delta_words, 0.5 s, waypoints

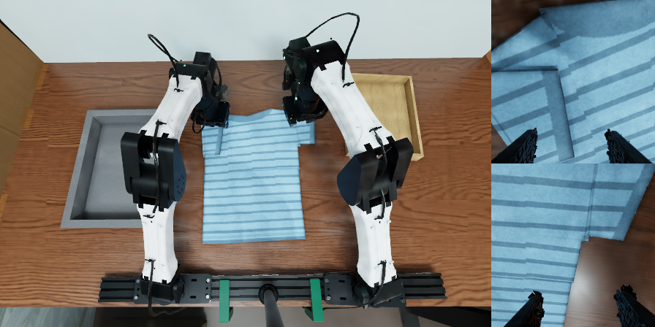R 132 669 371, 1 100 -1, 98 0 20, 41. L -100 732 400, 19 98 3, 96 -18 -23, 40. Camera 799, -3 94 35, 100 3 0

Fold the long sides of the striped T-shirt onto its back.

R down 1 tipaway 0 open 1 L left 10 down 26 near 30 tipnear 1 ccw 9 open 1
